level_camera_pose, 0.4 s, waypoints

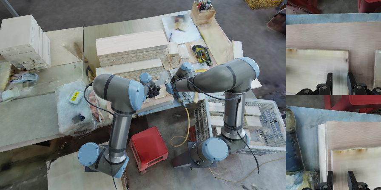R 222 1131 657, -28 96 -9, -91 -29 -29, 26. L 96 1131 618, 27 96 9, -91 29 -30, 26. Camera 1242, 0 88 47, 100 0 0
R556783414472596491409471471026 L524783404527596509409529470026

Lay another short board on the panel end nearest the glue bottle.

R556783414472595491409470471026 L523782404528596509409530470025
